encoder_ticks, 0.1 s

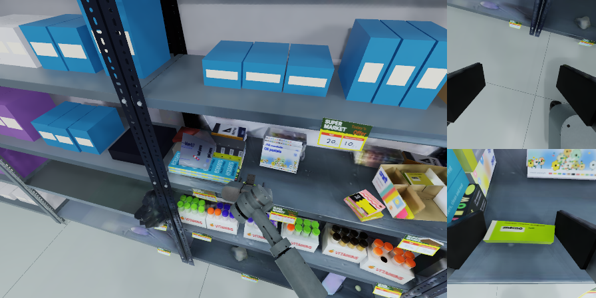R joints 161 -106 -118 -58 -31 66 51, 786 -74 25, 78 -19 -60, -24 -97 0, 83. L joints -87 -89 102 -101 14 45 -17, 417 406 -278, 43 0 -90, -1 -100 -1, 88. Base. Camera 260 2 679, 74 4 -67, 3 -100 -2
3882,839,702,1387,1692,2801,2629,83,1058,1036,3213,901,2209,2563,1854,88,0,0,2048

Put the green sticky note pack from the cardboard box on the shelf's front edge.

3883,838,700,1395,1689,2797,2635,78,1058,1036,3213,901,2209,2563,1854,88,0,0,2048
